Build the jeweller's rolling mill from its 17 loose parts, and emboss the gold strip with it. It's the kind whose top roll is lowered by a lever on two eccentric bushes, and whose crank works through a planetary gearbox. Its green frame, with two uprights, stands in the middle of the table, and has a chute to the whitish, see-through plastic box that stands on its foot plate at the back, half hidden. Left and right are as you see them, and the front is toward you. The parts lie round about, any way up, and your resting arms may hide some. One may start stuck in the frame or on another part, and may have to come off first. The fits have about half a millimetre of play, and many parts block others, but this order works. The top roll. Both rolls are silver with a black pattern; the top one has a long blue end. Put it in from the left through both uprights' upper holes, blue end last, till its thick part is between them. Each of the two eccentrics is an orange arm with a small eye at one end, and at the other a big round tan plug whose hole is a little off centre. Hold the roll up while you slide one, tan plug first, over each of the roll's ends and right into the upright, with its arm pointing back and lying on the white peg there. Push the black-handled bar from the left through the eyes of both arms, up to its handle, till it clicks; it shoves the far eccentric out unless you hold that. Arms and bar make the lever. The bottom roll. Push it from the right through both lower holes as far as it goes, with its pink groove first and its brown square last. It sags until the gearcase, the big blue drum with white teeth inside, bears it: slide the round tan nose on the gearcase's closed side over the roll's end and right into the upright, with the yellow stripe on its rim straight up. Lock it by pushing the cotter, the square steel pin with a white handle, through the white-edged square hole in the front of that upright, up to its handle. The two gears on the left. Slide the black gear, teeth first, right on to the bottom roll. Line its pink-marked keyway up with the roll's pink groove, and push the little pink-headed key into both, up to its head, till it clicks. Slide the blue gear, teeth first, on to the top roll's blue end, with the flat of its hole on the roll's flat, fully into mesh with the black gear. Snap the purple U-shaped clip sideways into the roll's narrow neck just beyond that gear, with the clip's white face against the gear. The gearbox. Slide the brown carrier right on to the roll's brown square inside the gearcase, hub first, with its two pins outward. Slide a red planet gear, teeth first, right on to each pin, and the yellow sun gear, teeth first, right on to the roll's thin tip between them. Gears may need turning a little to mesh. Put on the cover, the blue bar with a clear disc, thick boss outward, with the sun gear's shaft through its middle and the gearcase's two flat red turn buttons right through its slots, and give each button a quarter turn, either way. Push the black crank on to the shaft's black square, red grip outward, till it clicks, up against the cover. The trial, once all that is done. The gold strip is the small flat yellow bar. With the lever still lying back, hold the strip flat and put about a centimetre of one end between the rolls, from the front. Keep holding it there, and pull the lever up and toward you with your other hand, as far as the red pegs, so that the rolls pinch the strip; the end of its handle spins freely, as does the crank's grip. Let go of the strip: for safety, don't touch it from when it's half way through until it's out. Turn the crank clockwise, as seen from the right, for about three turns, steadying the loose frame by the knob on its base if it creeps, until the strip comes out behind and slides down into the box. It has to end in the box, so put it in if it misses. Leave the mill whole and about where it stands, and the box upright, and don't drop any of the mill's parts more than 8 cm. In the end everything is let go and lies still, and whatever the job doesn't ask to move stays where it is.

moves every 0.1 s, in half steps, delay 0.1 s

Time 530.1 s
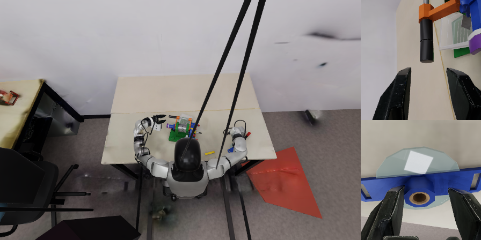C562 R599777342511597478593498535042e580716319 L472739385582533547492588453033e439731322

R499500496500502500460
R500500498500502500473
R502500498500502500473
R502500498500502500473
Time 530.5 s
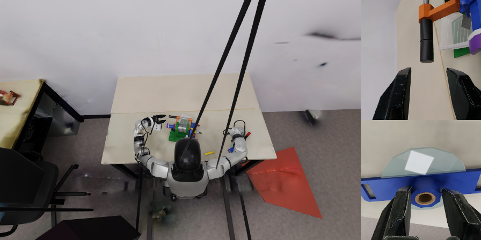C562 R599777342511597478594498535028e580716319 L472739385582533547492588453033e439731322

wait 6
R500486500
R502472502
R504462503502502498490
R506460503
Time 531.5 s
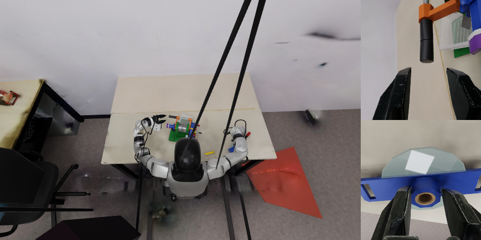C562 R599774342510597478594498534028e580715318 L472739385582533547492588453033e439731322

R491468505509492508490
R480474509517484519490
R463480514525478533490
R458480519528476535490
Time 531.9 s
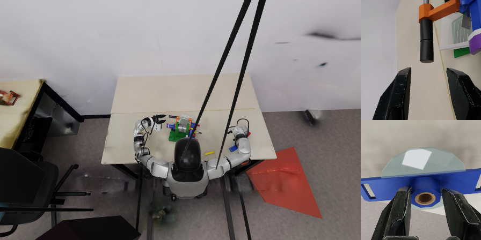C562 R598769342505599484593502537028e583711314 L472739385582533547492588453033e439731322

R452480522528476535490
R451480524528476535490
R447478525528476535490
R447478525528476535490
